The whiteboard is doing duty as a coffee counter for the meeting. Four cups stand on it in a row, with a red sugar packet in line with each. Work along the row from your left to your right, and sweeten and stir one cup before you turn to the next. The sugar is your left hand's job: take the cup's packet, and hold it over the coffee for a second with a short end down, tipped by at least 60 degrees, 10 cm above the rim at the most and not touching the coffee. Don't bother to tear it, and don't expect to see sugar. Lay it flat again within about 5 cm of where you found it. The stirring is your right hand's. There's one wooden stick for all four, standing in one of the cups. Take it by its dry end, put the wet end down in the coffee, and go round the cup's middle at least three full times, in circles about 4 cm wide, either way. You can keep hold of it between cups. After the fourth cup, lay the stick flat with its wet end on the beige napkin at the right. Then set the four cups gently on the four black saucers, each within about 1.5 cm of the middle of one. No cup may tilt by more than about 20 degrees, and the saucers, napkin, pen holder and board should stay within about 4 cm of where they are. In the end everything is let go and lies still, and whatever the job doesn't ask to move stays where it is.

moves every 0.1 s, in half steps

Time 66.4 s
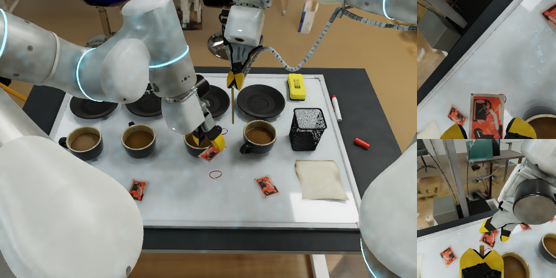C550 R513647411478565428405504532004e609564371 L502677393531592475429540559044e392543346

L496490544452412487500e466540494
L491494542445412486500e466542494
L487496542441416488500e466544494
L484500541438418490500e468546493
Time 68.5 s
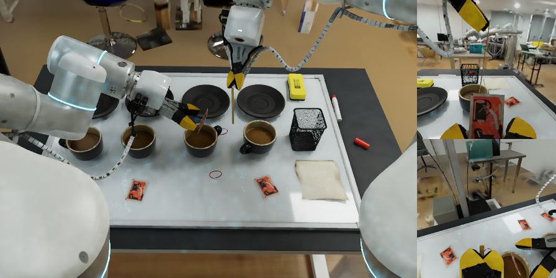C550 R513647411478565428405504532004e609564371 L496674415593534485484500401044e376568343

hold
hold
hold
hold
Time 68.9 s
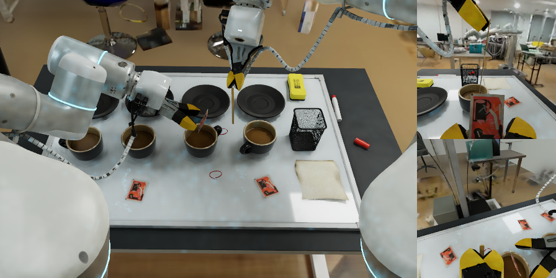C550 R513647411478565428405504532004e609564371 L496674415593534485484500401044e376568343

hold
hold
L499500498503502501500e499498498
L502502495511508504500e502494499
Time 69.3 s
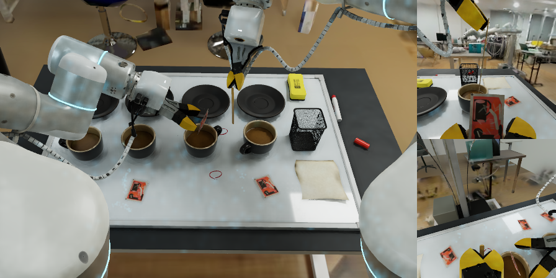C550 R513647411478565428405504532004e609564371 L496674415592535484483502402044e377568343

L505504491523516507500e505488502
L509502487534524511500e511478504
L513502481543532511500e514472507
L516504477550542512500e517470508
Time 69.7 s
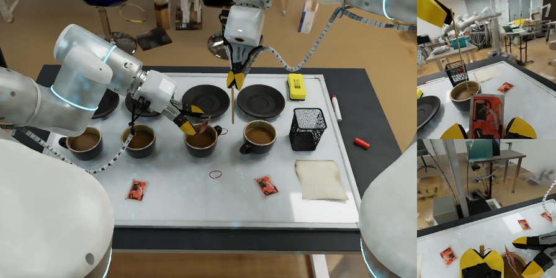C550 R513647411478565428405504532004e609564371 L497676412585547478462526411044e378564344

L516506473556550516500e520466510
L516506473560556516500e525462510
L519506469562564515500e527460511
L517508466562572515500e530460512
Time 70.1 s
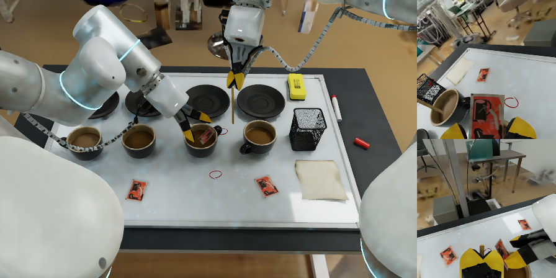C550 R513647411478565428405504532004e609564371 L498679406566568470427552456044e383557346

L516508464561578513500e533460513
L514510465561582511500e535458512
L512512464559584512500e535460512
L509514458554588512500e536462512
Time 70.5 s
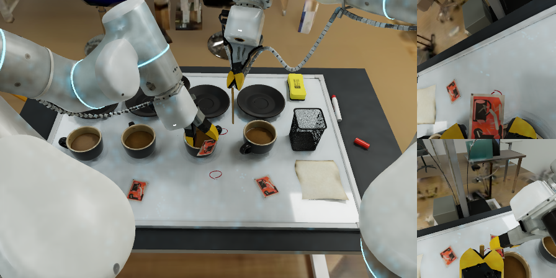C550 R513647411478565428405504532004e609564371 L499683398540587472418548531044e390549349

L508514456550590512500e537462513
L504516461544588513490e539466513
L500516462539586513490e536468512
L497514466535580512504e536472510
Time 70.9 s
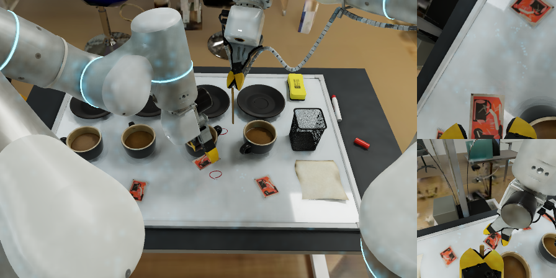C550 R513647411478565428405504532004e609564371 L498687391516597484455522587044e397542351

L495514467528574513500e533474509
L495514471523568511490e531478510
L494512478520558510490e526482508
L493510481515546508504e520486506
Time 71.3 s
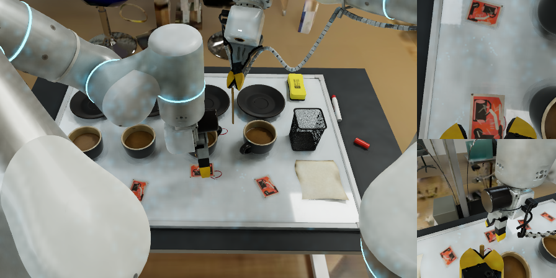C550 R513647411478565428405504532004e609564371 L495690386502600496499504600044e402538352

L498506486510534506500e515490504
L500502491506520504490e510494502
L502500495503508501490e505496502
L504498498500502500504
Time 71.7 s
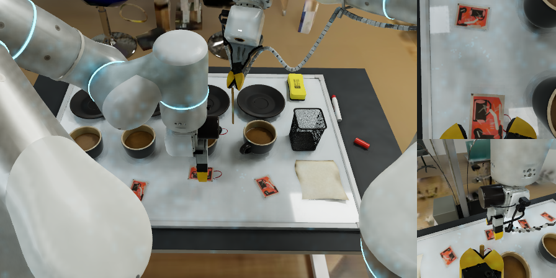C550 R513647411478565428405504532004e609564371 L494691384500600500511500599044e404537353

hold
L502498499500502500490
hold
L500500500500500500504
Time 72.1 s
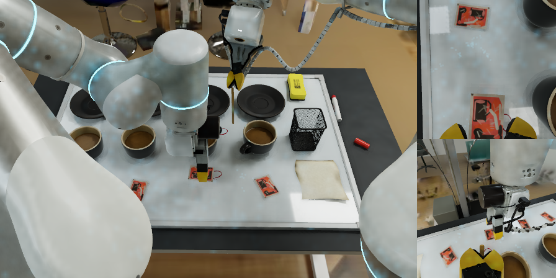C550 R513647411478565428405504532004e609564371 L495691384500600500511500599044e404537353

L502512499
L502524499500500500490
L497528499
L496530500500500500504
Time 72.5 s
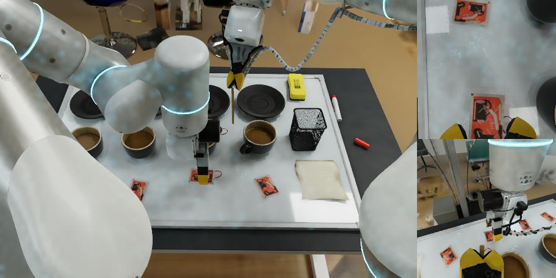C550 R513647411478565428405504532004e609564371 L495694384500600500511500599044e406539356

L498530501
L496530497498500501490
L499528498
L500524500500502500504
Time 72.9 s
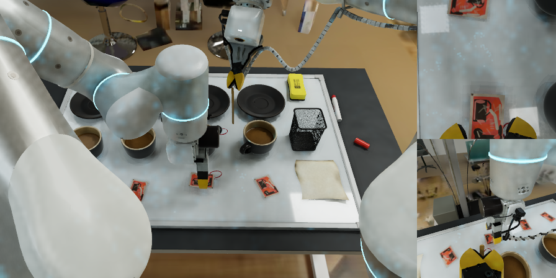C550 R513647411478565428405504532004e609564371 L495699384500600500511500599044e408542359

L497522499
L497522499500500500490
L498514501
L500512500500500500504
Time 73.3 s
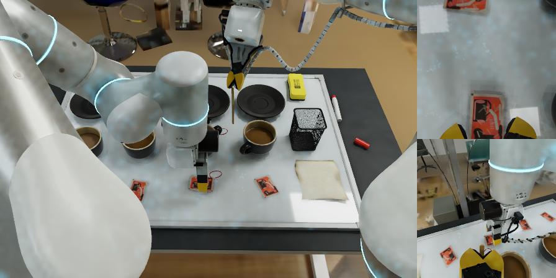C550 R513647411478565428405504532004e609564371 L495703384500600500512500599044e409543361

L501510502
L498510501500500500490
L498506501
L498504501500500500524
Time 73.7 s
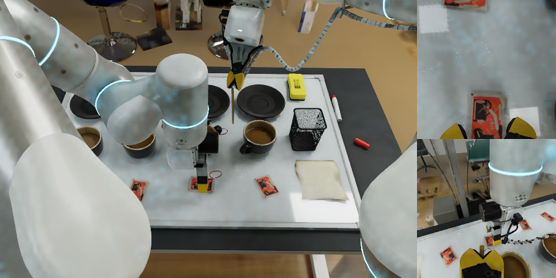C550 R513647411478565428405504532004e609564371 L495704384500600500512500599048e410544362

L498502501500500500524
L499502503500500500516
hold
hold
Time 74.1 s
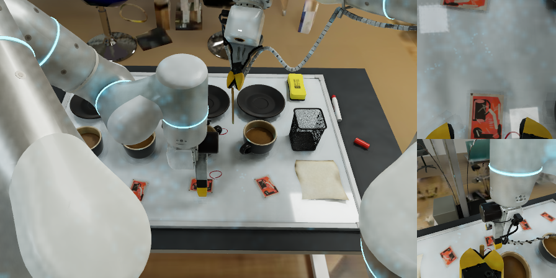C550 R513647411478565428405504532004e609564371 L495704384500600500512500599067e409544362

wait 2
L500488500
L500476500
L503466501
L501466502
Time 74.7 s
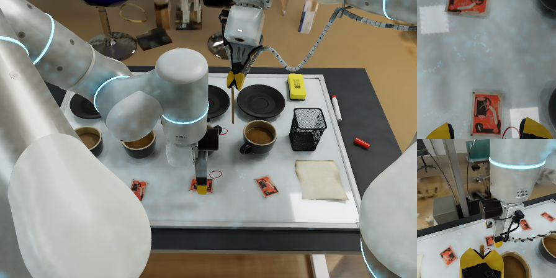C550 R513647411478565428405504532004e609564371 L495700384500600500512500599067e408542360

L501478502
L501490502
hold
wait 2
L494494501500494500500e494496492
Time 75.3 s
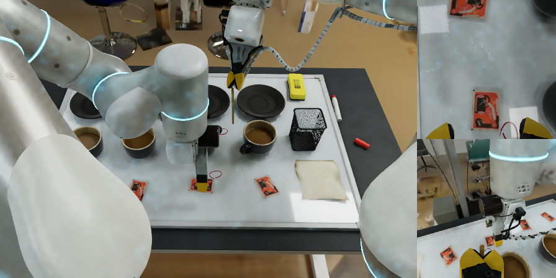C550 R513647411478565428405504532004e609564371 L495698384500600500511500599067e406541357

L482480504500480500500e479488474
L466464507500464500500e460480453
L454450506502450499500e443474432
L444444504502442499500e436472415
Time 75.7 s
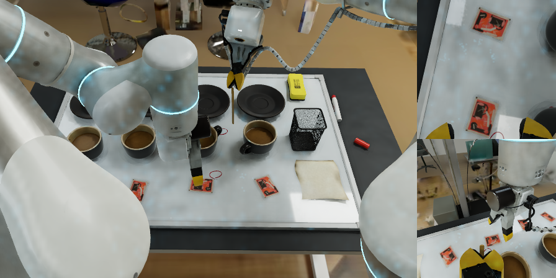C550 R513647411478565428405504532004e609564371 L488692385499600499481500598067e399537349

L440444500502442499500e435476409
L445448497502446499500e443480412
L455458494502458499500e455486424
L473472495501474497500e472492449
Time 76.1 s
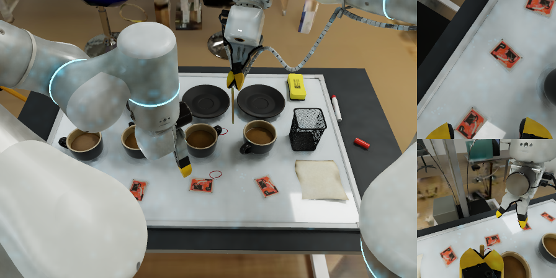C550 R513647411478565428405504532004e609564371 L478683384500600500449500586067e390534335

L490486498501490497500e486498476
L497498499
hold
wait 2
R450518497505490506497e473502517
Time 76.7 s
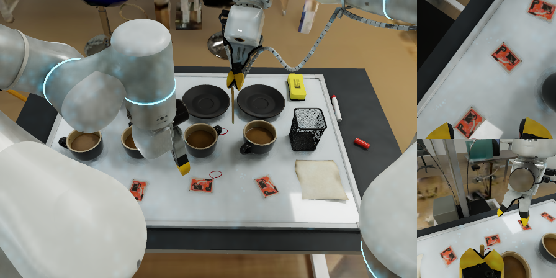C550 R512647412478566428405503532004e607565372 L477682384500600500447500585067e388533332

R355552484515470517497e419508549
R327562462513464518497e398514557
R392536454502476508497e436514537
R467510478499492503497
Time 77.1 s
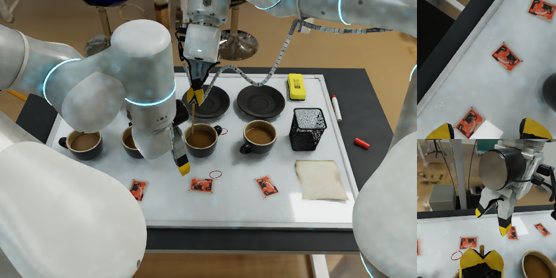C550 R489656407484569429401493515004e595566379 L477682384500600500447500585067e388534332

R497498504
R502496504
hold
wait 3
R500512500
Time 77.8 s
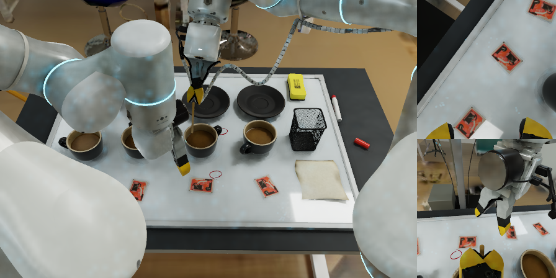C550 R489656408483569430402492516004e595566379 L477682384500600500447500585067e388534332

R500524500
R501534497
R501534497
R501534497
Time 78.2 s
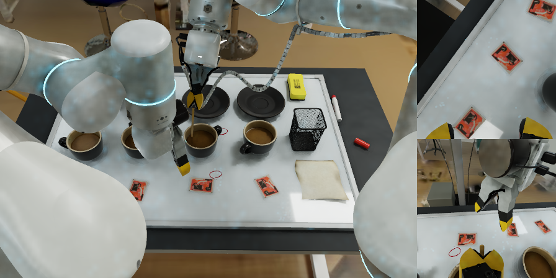C550 R489661408483569430402492515004e594567379 L477682384500600500447500585067e388534332

R501534497
R502532499
R502530499
R508522489491500495497
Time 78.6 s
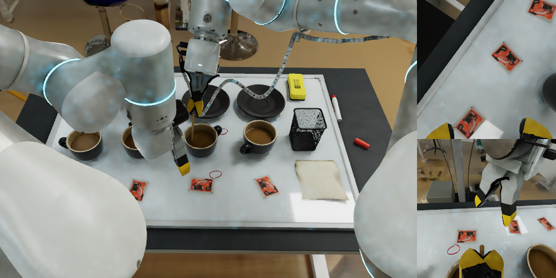C550 R489667407484568429401492515004e593568380 L477682384500600500447500585067e388534332

R514514478484500490497
R521512488490500483497
R526508499497500479497
R520502515506500484497
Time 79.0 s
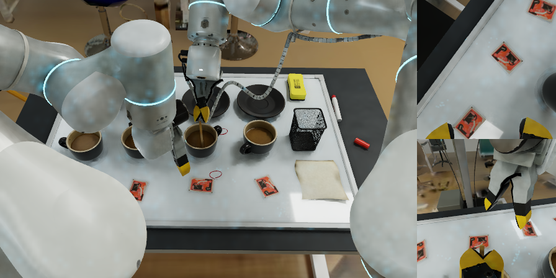C550 R494669405492566425401505515004e589568381 L477682384500600500447500585067e388534332

R514500524515500489497
R502500528519500498497
R490498527518500505497
R483496515512500512497
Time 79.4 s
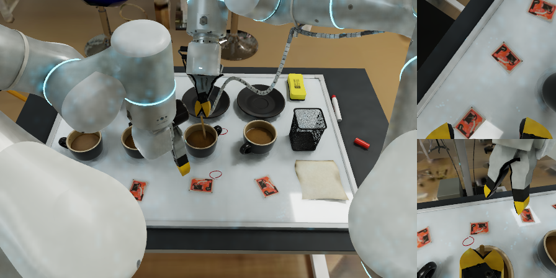C550 R494669411492574434401503516004e591566380 L477682384500600500447500585067e388534332

R475496507508498516497
R481498491497498517497
R482500480487500515497
R495504476483502506497
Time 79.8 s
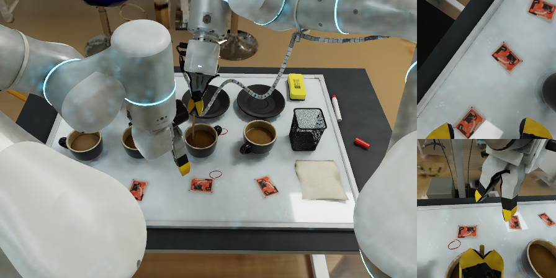C550 R489668409484571431401492515004e593568380 L477682384500600500447500585067e388534332

R505504473481500498497
R515502480486500489497
R522504490490500483497
R521502503499500483497
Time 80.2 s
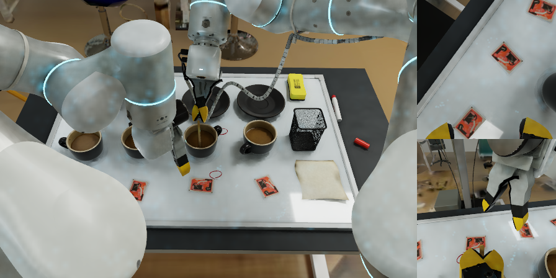C550 R493669405490565425401502515004e590568381 L477682384500600500447500585067e388534332

R519502517508500485497
R511500524515500491497
R503498530518500496497
R489498523516498506497
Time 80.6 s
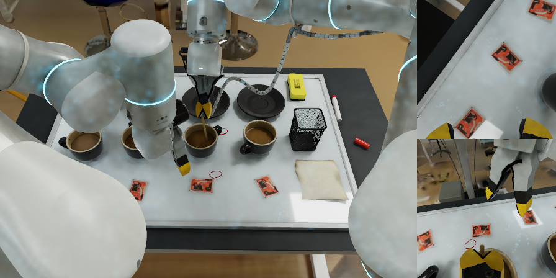C550 R495670410493573432401506516004e590567381 L477682384500600500447500585067e388534332

R480498518513498514497
R477498502504500518497
R478500491495500518497
R490502478487500510497
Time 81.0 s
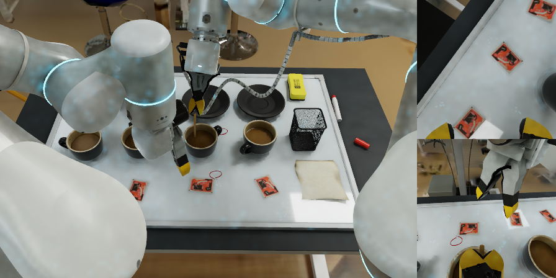C550 R490668410485573433401493515004e593568380 L477682384500600500447500585067e388534332

R495502471482500504497
R506502475483500497497
R516502482484500490497
R523502493492500484497
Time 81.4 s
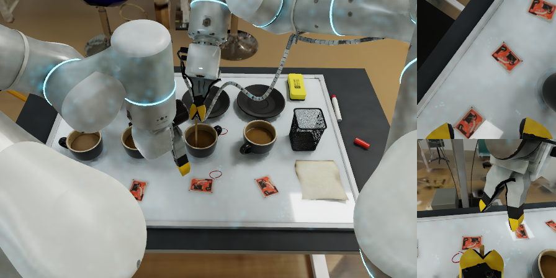C550 R492668405488565425401499515004e591569381 L477682384500600500447500585067e388534332

R525506506500500480497
R517502516508500485497
R508502527517500490497
R498498528518500500497
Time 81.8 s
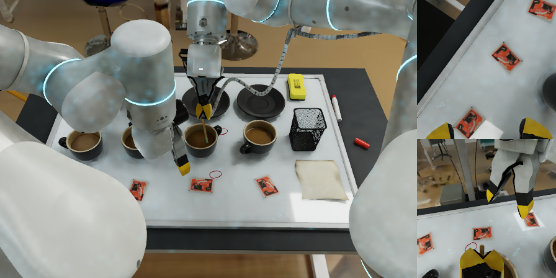C550 R495670409494571430401507516004e590567381 L477682384500600500447500585067e388534332

R487496524518500509497
R482498513511500515497
R476496500504498518497
R480500485493500514497
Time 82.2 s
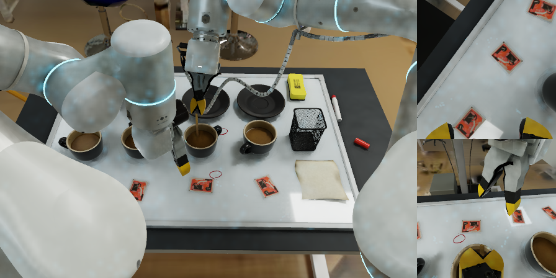C550 R491668411486574435401495516004e593568380 L477682384500600500447500585067e388534332

R484500476485500511497
R499502474481498502497
R508504474480500496497
R516500486488502488497
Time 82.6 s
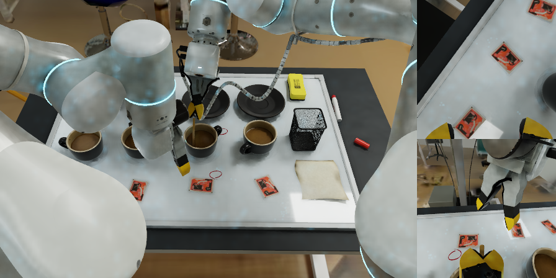C550 R490668405486566426401496516004e592569381 L477682384500600500447500585067e388534332

R526496494493500481497
R514494502498500490497
R499482507
R499474503
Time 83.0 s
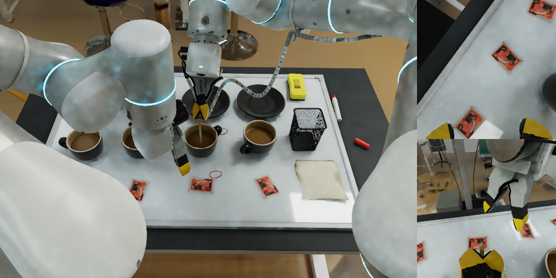C550 R493666405490565424401503516004e590569381 L477682384500600500447500585067e388534332

R499468503
R499468503
R499468503
R498468501
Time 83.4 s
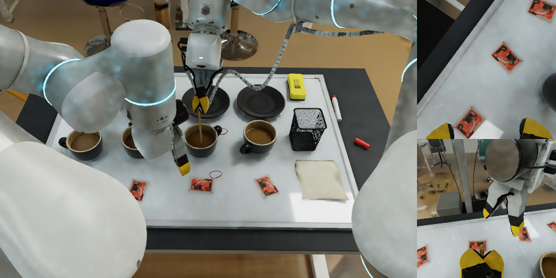C550 R493660405489564424401502516004e592568381 L477682384500600500447500585067e388534332

R499468503
R501470502
R499482503
R498494501
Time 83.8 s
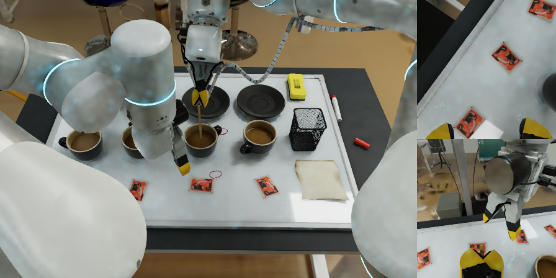C550 R493655405489565424401502516004e593567380 L477682384500600500447500585067e388534332

hold
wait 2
R519496509501502497497e508494494
R572482530501512497497e542482476
R639464556503524496497e584466449
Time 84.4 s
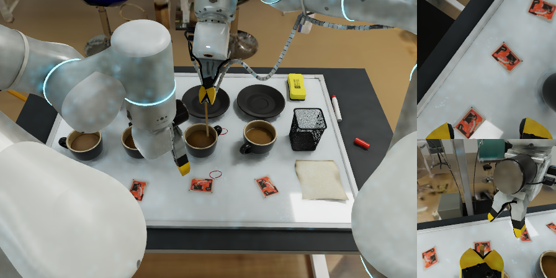C550 R501653408487565425402503519004e598565376 L477682384500600500447500585067e388534332

R703452570503536496497e618456418
R742446563502544499497e632454396
R754448542502546499497e631460379
R737456514500544500497e615468377
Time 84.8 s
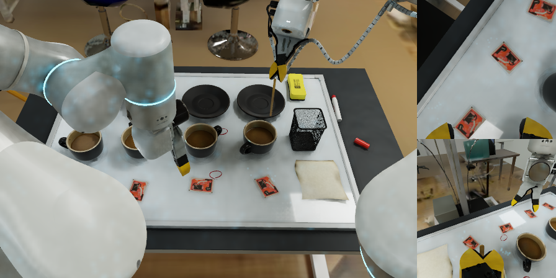C550 R544643417469566431410503544004e620557359 L477682384500600500447500585067e388534332

R690466495499536503497e587478395
R624480490498522501497e553488429
R555492494500510500497e523496469
R513498499
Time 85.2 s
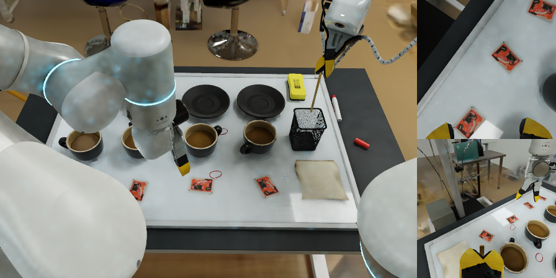C550 R565639416459565436417503556004e630554346 L477682384500600500447500585067e388534332

hold
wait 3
L501500502e503498501
L504500505501496502500e505500506
L508502507501492502500e509502514
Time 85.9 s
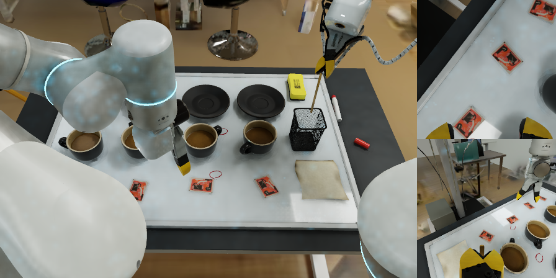C550 R565639416459565436417503556004e630554346 L478682384500600500444500583067e389534333

L517504512501490502500e513504523
L520506515501486502500e516506530
L527506516501484502500e520508537
L531508519501482502500e524510542
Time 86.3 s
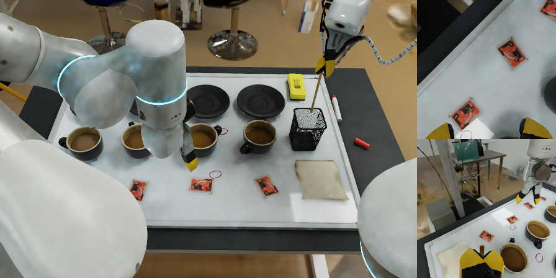C550 R565639416459565436417503556004e630554346 L481683387499600500434499575067e392535339

L539510521501480502500e527512549
L543510522502478504500e532516554
L551510518502476504500e535518554
L557510517503474501500e538520557
